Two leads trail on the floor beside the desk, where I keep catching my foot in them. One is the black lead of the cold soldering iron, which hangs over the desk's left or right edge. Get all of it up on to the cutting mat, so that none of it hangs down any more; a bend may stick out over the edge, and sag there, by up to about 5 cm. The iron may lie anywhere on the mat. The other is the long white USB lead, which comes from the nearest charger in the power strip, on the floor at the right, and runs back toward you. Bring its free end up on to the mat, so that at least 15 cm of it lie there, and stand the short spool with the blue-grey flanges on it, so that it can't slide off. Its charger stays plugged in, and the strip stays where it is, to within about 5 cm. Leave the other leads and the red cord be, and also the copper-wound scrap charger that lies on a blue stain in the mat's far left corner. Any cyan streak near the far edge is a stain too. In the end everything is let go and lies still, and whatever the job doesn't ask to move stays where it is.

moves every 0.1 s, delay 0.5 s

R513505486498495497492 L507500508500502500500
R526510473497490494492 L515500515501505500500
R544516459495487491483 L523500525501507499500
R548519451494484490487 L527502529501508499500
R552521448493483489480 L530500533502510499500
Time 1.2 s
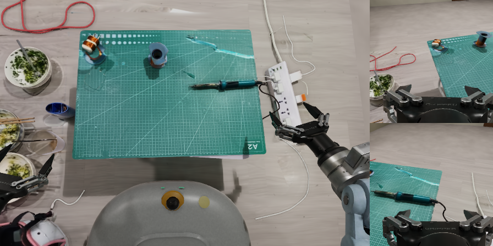C582 R580648284479563575597501526104e583587135 L412642256511555583598505483104e416566111

R551523448493483489486 L531501533501510499500
R549526448493483488480 L530501534501510499494
R547530447493483488486 L532500534501510499494
R541535446492482488479 L530501534501510499494
R538539445492482488485 L531500534502510499500
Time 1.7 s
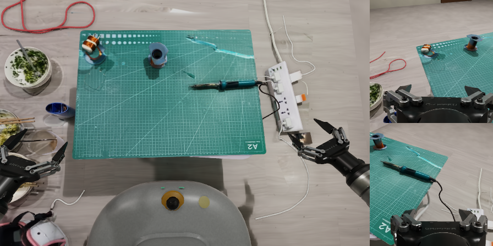C582 R598654264470571564586490551082e598576131 L424642268522554581596504472104e411572120

R530543447492482489487 L529501534501509499500
R526548447492482489494 L531502533501510499500
R519551450493482489494 L530501534501510499495
R514553453493482489500 L529502534501509499495
R508556456493482490494 L529501534501509499495
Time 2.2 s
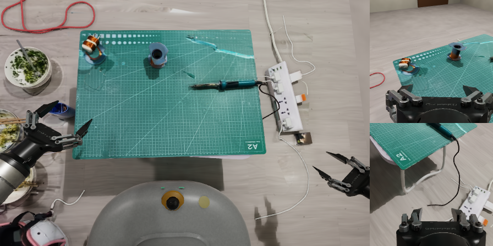C582 R619669238469583545560481578052e612563131 L440642285537552577589503455098e405582138

R505557459494483490500 L530501534501510499500
R502558459494483490494 L531504534502510499500
R499559458494484491500 L531507533502510499500
R499559459494484491494 L529515528501510499495
R500559459494484490500e492522521 L526519526501509499495
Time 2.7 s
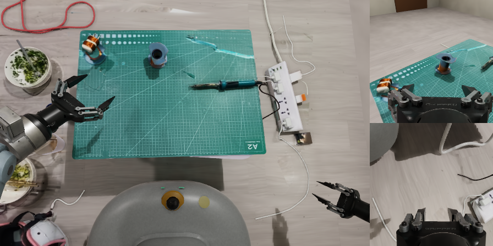C582 R629694213475594524526482595043e616563136 L456642302550550571581502441093e404589159

R500556461494484491494e490523523 L520523519500507499495
R501553461494484491500 L516522513499506500500
R501541470495489493500 L510518508499504500500
R501530477496493495500 L508512506500503500500
R504515489498496497500 L504508502
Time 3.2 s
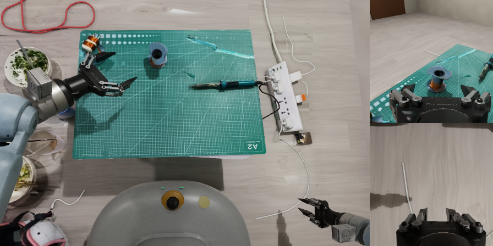C582 R630724194488599509493490599034e613573144 L472646317563546562569503427089e408593180

R501505495 L502503501
hold
L502500500
L502500499
L502500499
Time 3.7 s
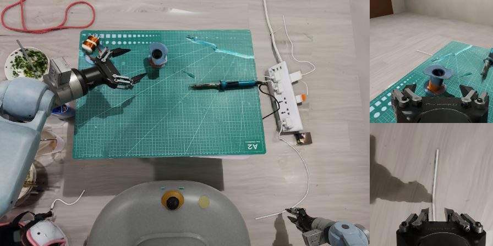C582 R631742181498600501473499596031e607582152 L478653321568546557564503423087e412594191

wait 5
R501503500500500500495
R501506500500499500495
R499507499
R498507498500500500494
R499507499500499500495
R499507499
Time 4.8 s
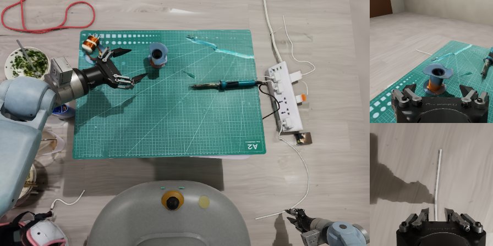C582 R632742181498600501473499596030e606583154 L478653321568546557563503423087e413594191

R499507499500500500495
R499508498
R499507498
R499505499
R499503499
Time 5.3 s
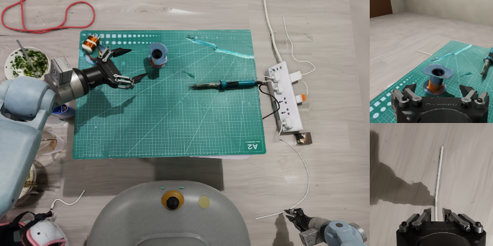C582 R632745181499600501471499596022e605585157 L478653321568546557563503423087e413594191

R498502499
R498502500
R498502500
R498503500
R498503499
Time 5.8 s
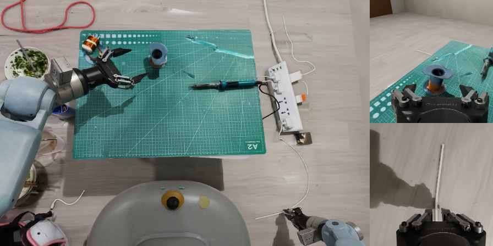C582 R632748181499600501471499596018e603587161 L478653321568546557563503423087e413594191

R498502499
R499502499
R498502499
R498502499
R498502499
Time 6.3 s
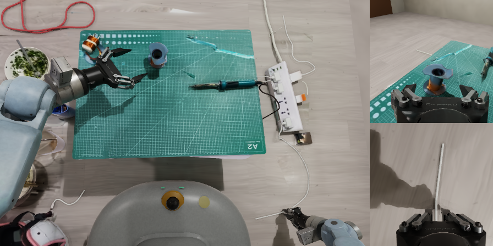C582 R632749181499600501471499596018e602588162 L478653321568546557563503423087e413594191

R498503500
R498503500
R500500500
hold
R499499500
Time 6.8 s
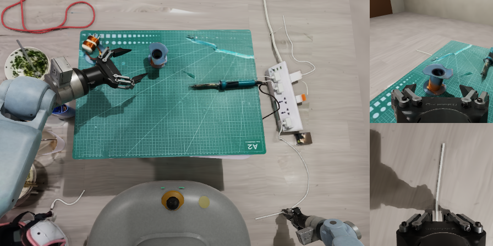C582 R632750181499600501471499596018e601589164 L478653321568546557563503423087e413594191

R499498500
hold
hold
hold
hold
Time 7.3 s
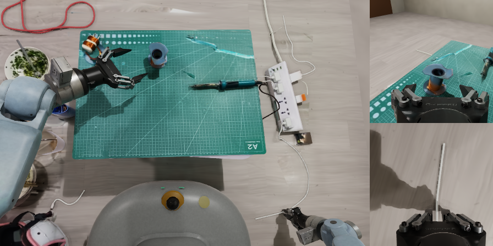C582 R632750181499600501471499596018e601589164 L478653321568546557563503423087e413594191

hold
R501500500500500501490
R501501500500500501490
R501501500500500500493
R498502500
R497502500500500500493
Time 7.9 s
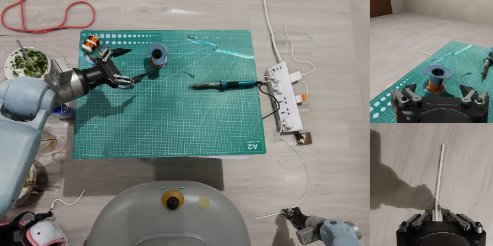C582 R631749181498600501471499596018e602589163 L478653321568546557563503423087e413594191

R498502500500500500493
R499501500
hold
R499484501
R499467503500502501497
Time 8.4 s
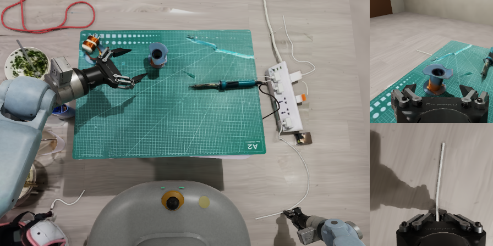C582 R632750181498600501471499596003e602588163 L478653321568546557563503423087e413594191

R497452511501503501497
R489448521502503501497
R481445528502502501497
R480444530501503501497e524462479
R479444532502503501497e522464485
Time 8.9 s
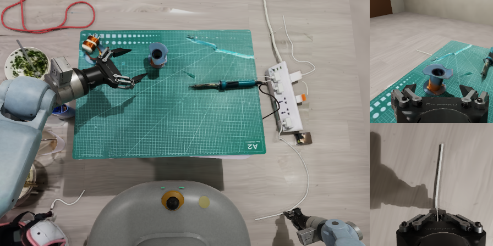C582 R632744179499600499474500596003e605584157 L478653321568546557563503423087e413594191

R480444530502502501497
R479445528501503501497
R481444529501503500497
R481443531502503500497
R480444529502503501497
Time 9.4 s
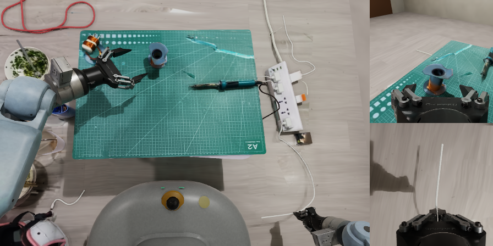C582 R627716190499600500481500598003e617565141 L478653321568546557563503423087e413594191

R481445530501503500497
R482446532501503500497
R482449539502503500497
R484453542501503500497
R484458549502503500497
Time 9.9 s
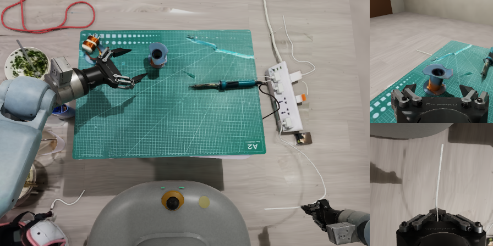C582 R617688203498600500489500599003e624552137 L478653321568546557563503423087e413594191

R486462556502504500497
R487470557502504500497
R490476558502503500497e514502550
R493484545501503500497e513497543
R501489534
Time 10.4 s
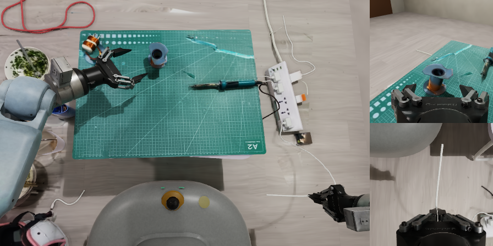C582 R608664220498600499497500600003e629547143 L478653321568546557563503423087e413594191

R500497516
R502499508
R503501502
R503501502
R503501502
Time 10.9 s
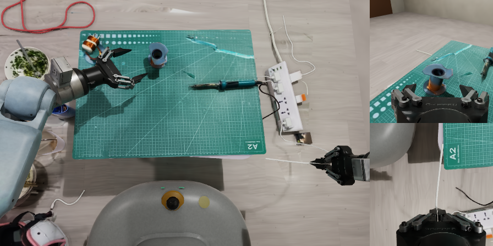C582 R603653242498600500502500600003e633549160 L478653321568546557563503423087e413594191

R503501502
R502500502
hold
hold
hold
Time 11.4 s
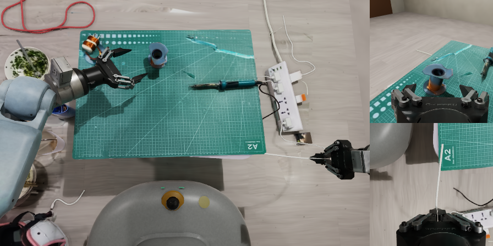C582 R603653244498600501503499600003e634550162 L478653321568546557563503423087e413594191

hold
R487501510 L507508505500500500492
R474502520 L514516509500500500492
R457503531e490526537 L519520512500500499486
R451504537e486529545 L518520514500499500490
R447506537501500500497 L516518514500499500488
R445509534 L516514513500500500492
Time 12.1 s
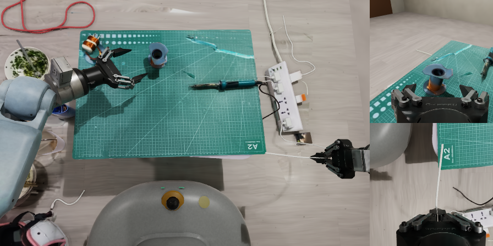C582 R602653245499600501503499600003e632553166 L479654322568546557563503423085e414594193

R442516526 L511512512499500501491
R443521521e472524538 L510508511499500500494
R452523511e477517530 L504504507500499500460
R462522509 L500502503500499500460
R475522504 L498501500500500500460
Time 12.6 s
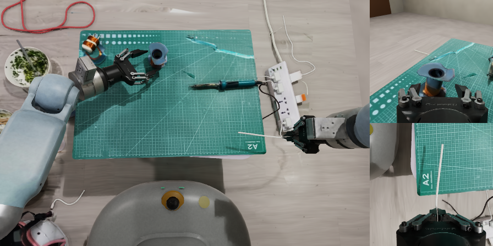C582 R579656262499600502503498600003e624567183 L489663327568545557563503423067e422596200

R483520502 L499501499500500500468e494497502
R493519501 L499501499500500500470e493497502
R494518500 L498502499500500501470
R497511499 L498502500500500501470
R498505497 L498501500
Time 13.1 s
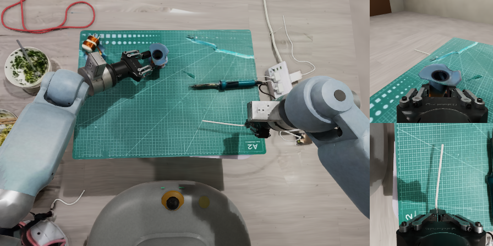C582 R557667269498600502503498600003e613578196 L491665330568546557563503423032e425595204

R499501498 L498501500
R499501498 L498501500
L498501500
hold
hold
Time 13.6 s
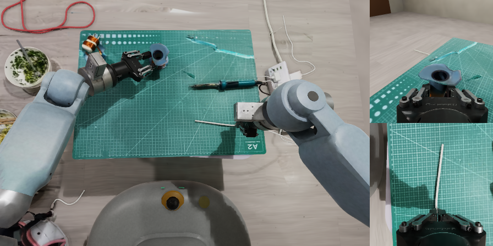C582 R555673270499600502503498600003e609581197 L492665330568546557563503422031e424595204

hold
hold
L502486496500501500490
L505470493500503500490
L522465479501505499490
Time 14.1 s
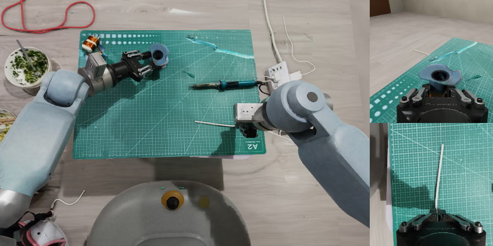C582 R555674269499600501503499600003e609582197 L492665330568546557563503422031e423595203

L537466469502506498490
L547481454501507498490
L549490449502507498490
L551493447501507498490
L552493447501506498490
L552491449501506498490
L552493448501507498490
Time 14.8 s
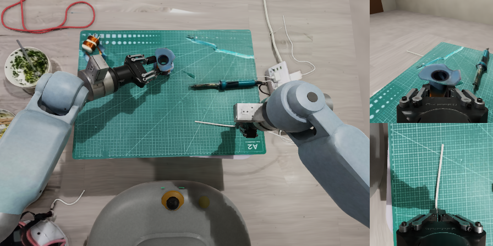C582 R555673269499600501503499600003e609582197 L500656317571548552558502419031e419596194

L545496455501506498490
L541499460501505497490
L531500471501504498490
L525499478500503498490
L515495491
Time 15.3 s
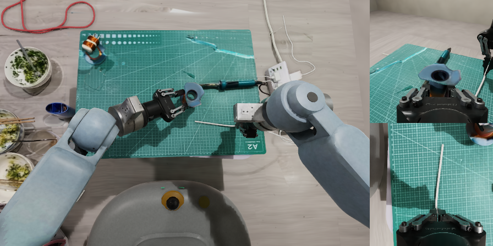C582 R555673269499600501503499600003e609582197 L522656291576548545549503413031e421599181

L509494498
L506493502
L506493502
L506492502
L505492502
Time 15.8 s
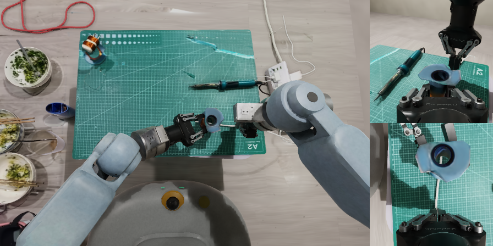C582 R555673269499600501503499600003e609582197 L534659277578548540544502410031e423600175

L504494502
L502496502
L501497501
hold
hold
hold
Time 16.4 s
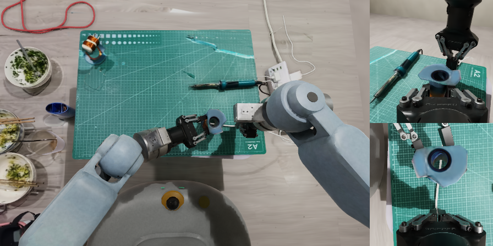C582 R555673269499600501503499600003e609582197 L535658277579547540544502410031e424600175

hold
L502507501
L503514501
L503519501
L503519500
L501512500500500501540
L500505499500500501540e495498506
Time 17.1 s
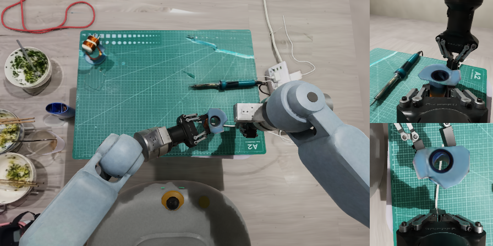C582 R555673269499600501503499600003e609582197 L536658278579546540544502410031e424600175

R500500501500500499538 L500502499500500500540e493498506
R500500500500500499538 L498503499500500501538
R500490501500499502530 L484495493500500501524
R501480501499499504511 L471487487500500501513
R505471506500498505500 L460477483
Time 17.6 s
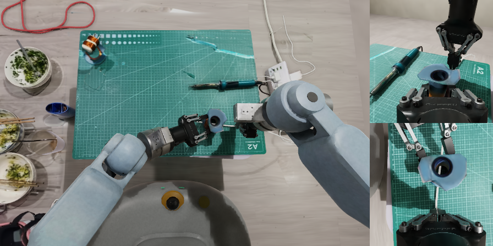C582 R555673269499600501503499600003e609581197 L537663278579545541545502411053e425601176

R505467508500497506500 L460469481
R508471520500497506500e515481512 L456462480
R510477530500497507500e511481519 L453458479
R516488540501498507509 L445466478500497500500
R517496543500499507509 L438476477500493501500
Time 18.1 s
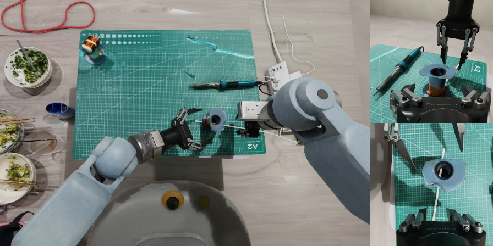C582 R554667269493600500501500600039e611579198 L528658274579546541545503411090e416597172

R516498545499499507511e494489531 L433490474499491501500
R515497546499498507506e494486535 L432495474499490501500
R517504544499498506508 L430500474498490502500
R512510539499498507506 L430499474498490501500
R507517527498499506507 L430500475499489502500e484450465
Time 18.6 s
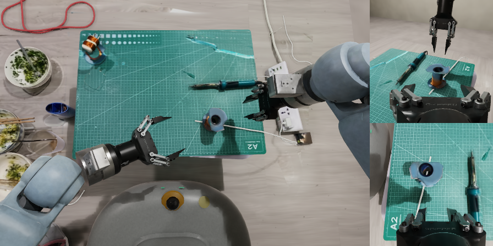C582 R557658283479598499494499600046e613573205 L501641265577546545549503413090e396582157

R505520519498500505505e486494524 L430501474499489502500e490452467
R502518511499500503500e492493518 L430500473498490501500
R505515507499500501500 L427502474498490502500
R502508503 L432502475498490502500
R501503501 L437502477498490502500
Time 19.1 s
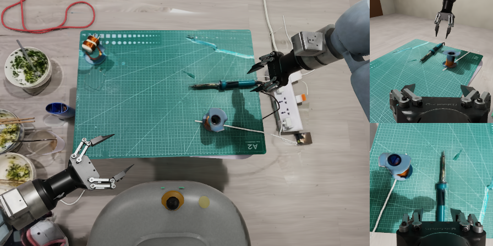C582 R561659303465594497489499599057e607570219 L465638254567546558564503423090e382558139

R502500500 L451502483498493501500
Re505492504 L463503487498495501500
Re505492504 L481502494499497501500e506498492
R505501500 L493502496e505502494
hold
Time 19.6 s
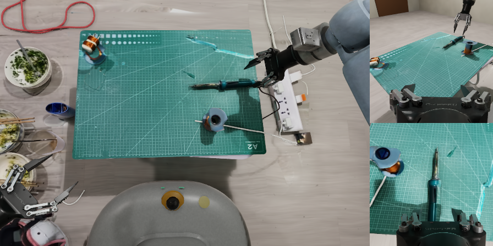C582 R560665306461592496488499599060e604569225 L431636243556548568576503435090e380540126

hold
hold
hold
hold
hold
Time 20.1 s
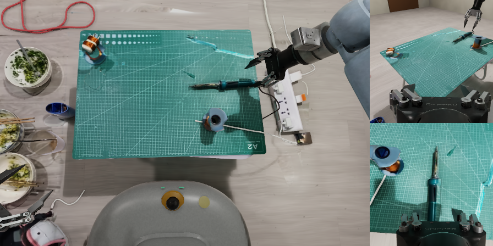C582 R561665307462592496488499599060e604568226 L422637240552549570579503438090e382536122

hold
hold
hold
R500509501500500500496
R499518501
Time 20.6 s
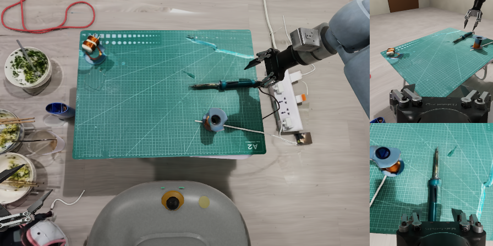C582 R561665306462592496488499599060e604568226 L422637240552549570579503439090e382536122

R497521499499500500492
R497519498499500500494
R499511498500500499460
R500504499500500500460
R499501499500499500460
R499501499500500500471e502496502
R501484499500500500471e511491499
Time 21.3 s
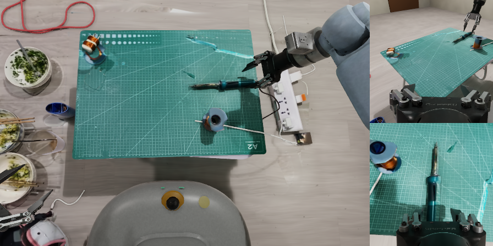C582 R560672307461592496489500599052e602569228 L422637240552549570579503439090e382536122

R503468500500499500471
R502450504501496500490
R501441507503493500490
R500433508504491501490
R502430508503490501490
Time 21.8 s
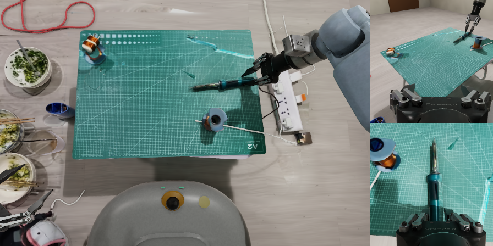C582 R561671306462593496489500599029e603567228 L422637240552549570579503439090e382536122

R502427509504489500490e516463510
R502427509504489500490e515460511
R505429507504488499490
R503430507503489500490
R506430507503489499490e512425514
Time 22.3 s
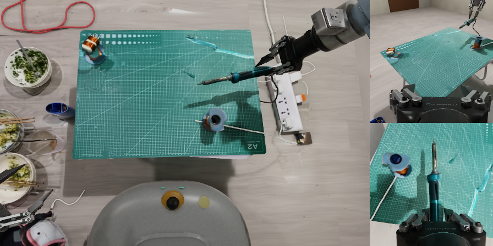C582 R564643307464593493478499597029e612556228 L422637240552549570579503439090e382536122

R509429507504489498490
R498434509503491498490
R485437511503491498490e484429515
R467454512502494498490
R458468513
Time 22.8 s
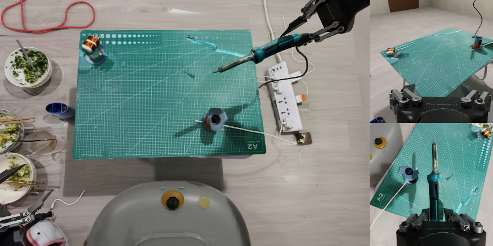C582 R565607311464593491459493591029e617532234 L422637240552549570579503439090e382536122

R462484508
R471489505e483483511
R487494503e491486504
R498497502
hold
